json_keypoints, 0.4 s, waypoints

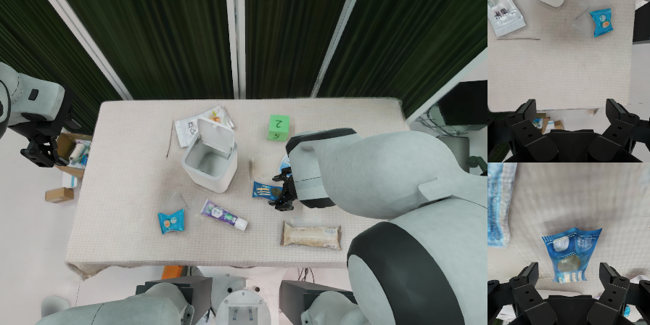R 367 -74 37, 9 56 -82, -99 17 1, 74. L 367 423 349, 0 0 -100, -100 0 0, 85. Camera 123 11 882, 38 2 -93, 5 -100 -1
{"right": {"points": [355.9, -142.0, 136.1, 413.2, -82.3, 37.2, 320.3, -66.6, 37.7]}, "left": {"points": [366.8, 423.0, 469.3, 314.7, 423.2, 349.2, 419.6, 423.4, 349.5]}}

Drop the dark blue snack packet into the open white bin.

{"right": {"points": [357.1, -133.1, 122.3, 414.4, -73.7, 23.3, 321.7, -57.9, 23.8]}, "left": {"points": [366.9, 423.0, 469.2, 314.8, 423.2, 349.1, 419.7, 423.4, 349.4]}}
